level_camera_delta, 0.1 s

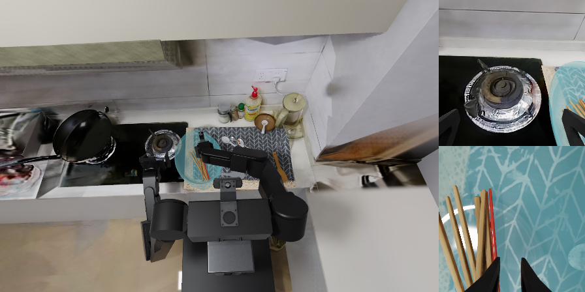R -106 1239 637, -7 96 28, 97 0 23, 19. L -340 1099 562, -4 37 93, 100 -3 5, 99. Camera 1298, -1 88 48, 100 2 0

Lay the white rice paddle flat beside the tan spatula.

R502466501503483502501 L500500500
